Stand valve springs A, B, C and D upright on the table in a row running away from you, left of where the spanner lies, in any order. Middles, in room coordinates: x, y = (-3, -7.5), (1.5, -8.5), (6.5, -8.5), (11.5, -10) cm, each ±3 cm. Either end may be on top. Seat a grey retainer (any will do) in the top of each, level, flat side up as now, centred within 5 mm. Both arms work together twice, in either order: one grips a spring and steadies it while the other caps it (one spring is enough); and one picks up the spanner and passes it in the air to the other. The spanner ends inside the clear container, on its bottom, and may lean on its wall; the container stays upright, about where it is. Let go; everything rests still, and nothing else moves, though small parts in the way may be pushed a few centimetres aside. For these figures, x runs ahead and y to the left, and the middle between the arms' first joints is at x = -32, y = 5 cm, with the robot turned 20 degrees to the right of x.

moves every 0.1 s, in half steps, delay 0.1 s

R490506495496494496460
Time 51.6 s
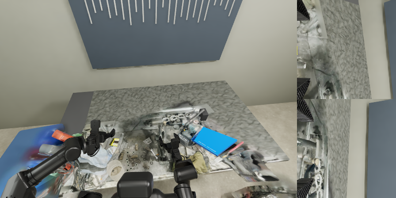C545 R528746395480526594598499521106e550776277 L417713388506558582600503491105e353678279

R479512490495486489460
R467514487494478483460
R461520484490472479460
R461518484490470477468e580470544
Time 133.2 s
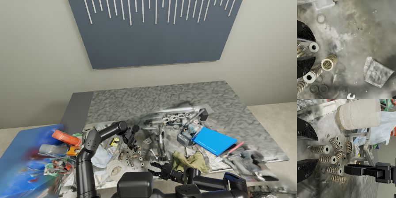C545 R493785344418541541544500590038e610713287 L459792382510599496589489455029e406695339

L500550496
L502532496
L502516500
L502512500
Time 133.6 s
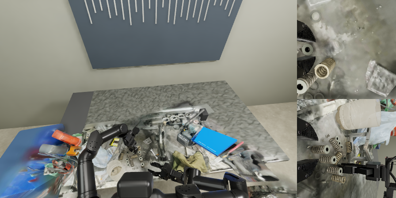C545 R493785344418541541544500590038e610713287 L459800382510599495589489455029e407699340

L502506502500500500485
L502502500500500500485
L500500500500500500489e496510500
L500500500500500500491e496510500
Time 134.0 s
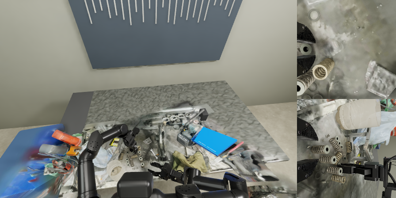C545 R493785344418541541544500590038e610713287 L459801382510599496589489455024e407700340

L502488500500498500491
L502474502500498500491
L507440509504492504490
L511412513505484511490
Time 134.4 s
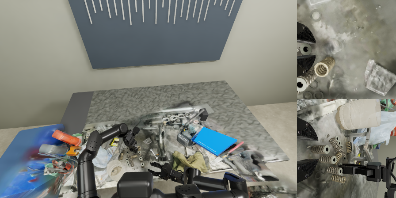C545 R493785344418541541544500590038e610713287 L460797382509599496590490457024e407699340

L540416526505482511490
L563434534505482511490
L554458529505488509490
L530472525503492506490e532518505
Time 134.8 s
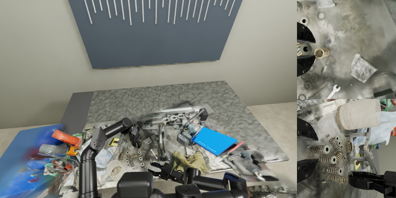C545 R493785344418541541544500590038e610713287 L469782386503600499595497469024e414691341

L511486515502494504490e508524505
L514498499
L504500498
hold
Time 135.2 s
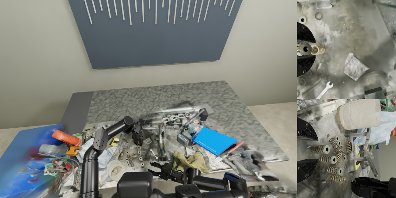C545 R493785344418541541544500590038e610713287 L471780389500600501596500472024e418693341

hold
L502526498
L502552498
L502546496
L502526496e492538501
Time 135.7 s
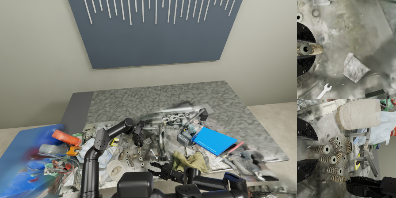C545 R493785344418541541544500590038e610713287 L471786389500600500596500472024e418697342

L500512502e490536501
L504510496
L502504498500500498514
L500500500500500500509
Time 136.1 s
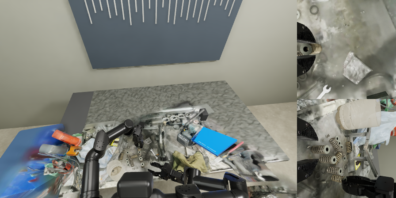C545 R493785344418541541544500590038e610712287 L471789389500600500596500472025e417702342

R500490504495502493479 L502500500500500500507e496520500
R501480506489506487479 Le496524500
R499458512486508481484 L502490498
R501450514482510476494 L498476502500500498500
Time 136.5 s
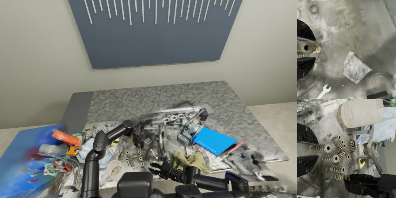C545 R494784344423550540548504588020e611710287 L472789388501600500596499472032e416704341

R499454528486508477500 L491456489497502490500
R498470538488506477500 L484442474494504483500
R497480532494504483500 L484452482497502488500
R497492534495504486500 L484454476497502486500e441500487
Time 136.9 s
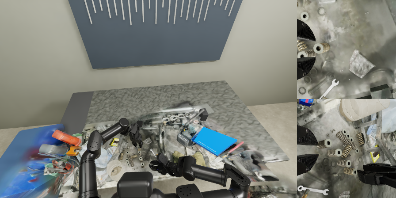C545 R495779348436567536554507584017e609709293 L470780385508600497595491471032e409701340

R503510530490508483500 L481448464496504480500e428500479
R501510532490508483500 L475446464494502479500
R501514532490508483500 L477446462494504477500
R499518534488508481500 L475444462494504475500
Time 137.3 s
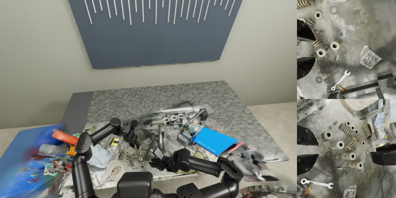C545 R496781352447578533560507580017e605713305 L466771377523597492593476471032e396699336

R499516530488506483500 L475452470496502480500
R499516534486508481500 L479452470496504478500
R505524537482512476500 L477446464493506471500e451482469
R499514528491508485500 L480468482496502482500e470476479
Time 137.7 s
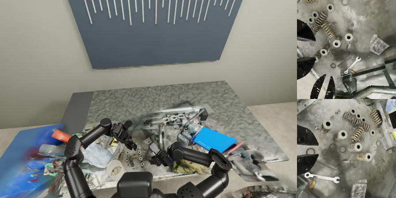C545 R497786358461588527566506575017e596716318 L463760369541590485585456471032e385698331

R501514528489508485500 L477476490497502486500
R503522530480510476500 L480468478494504475500
R502524544480512472500e423504567 L479472486493502469500
R504524547480514472500e422498561 L485482493491502467500e485524491
